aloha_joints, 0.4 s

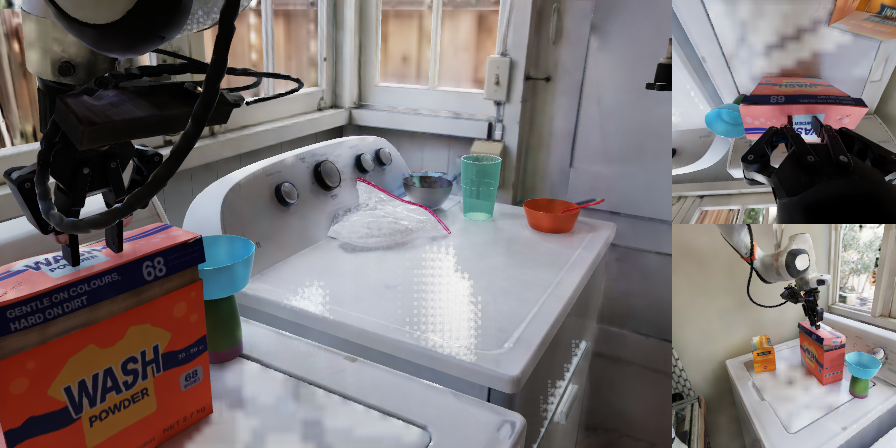R joints 13 10 6 -117 -9 139 27, 601 190 247, 20 -1 -98, 5 100 0, 36. Camera 92 458 462, 58 -74 -34, -78 -62 0
[0.228, 0.172, 0.099, -2.050, -0.159, 2.418, 0.479, 0.43]

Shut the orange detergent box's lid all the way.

[0.233, 0.172, 0.090, -2.051, -0.160, 2.419, 0.478, 0.42]
